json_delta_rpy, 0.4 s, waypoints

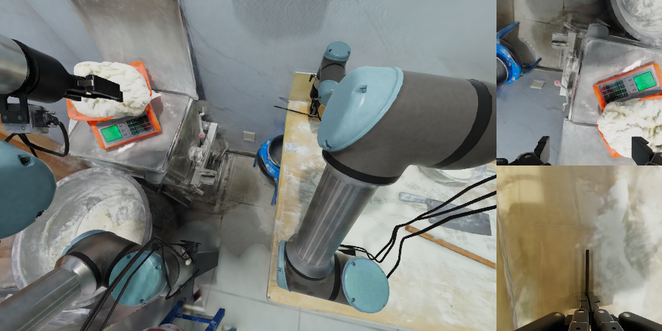R 637 -260 22, -1 0 -100, -95 31 1, 4. L 371 334 428, 48 1 -88, 0 100 2, 88. Camera 72 -2 767, 38 2 -92, 2 -100 -2

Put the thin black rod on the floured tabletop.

{"right": {"position": {"x": -23.2, "y": -2.8, "z": 28.9}, "rotation": {"roll": 0.0, "pitch": -0.2, "yaw": 0.0}, "grip": 0.00}}
